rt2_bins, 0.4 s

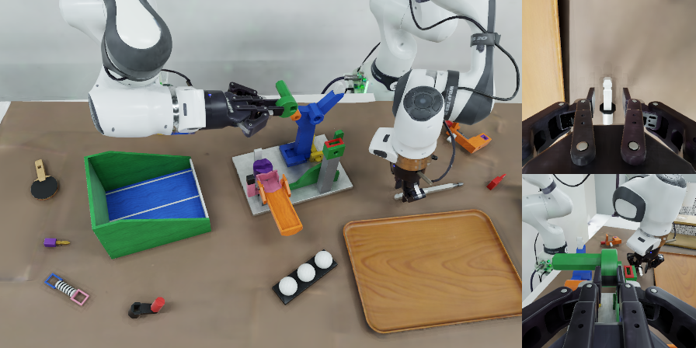R 441 12 296, -29 92 -26, 95 30 0, 18. L 477 348 33, -6 21 -98, -97 -24 1, 36. Camera 1030 -45 896, -58 3 -82, 2 100 2

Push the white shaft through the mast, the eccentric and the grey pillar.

0 129 128 128 128 128 128 255 127 129 126 128 128 128 149
